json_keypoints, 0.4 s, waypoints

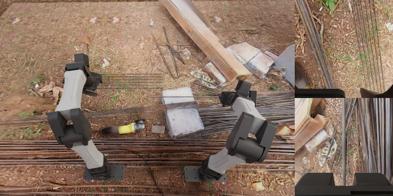R 402 -385 185, 59 -24 -77, -79 -1 -61, 5. L 400 302 267, 33 17 -93, 93 -21 29, 69. Camera -84 17 959, 52 2 -85, 2 -100 -2
{"right": {"points": [330.8, -356.8, 277.5, 411.8, -385.4, 192.7, 392.3, -385.6, 177.7]}, "left": {"points": [360.4, 281.6, 378.5, 441.8, 292.8, 280.3, 358.8, 311.7, 254.1]}}

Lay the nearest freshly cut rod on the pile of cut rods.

{"right": {"points": [312.9, -473.0, 258.2, 380.1, -493.3, 160.4, 362.7, -494.7, 150.7]}, "left": {"points": [343.7, 330.8, 374.1, 429.1, 338.3, 277.9, 344.3, 368.6, 250.9]}}
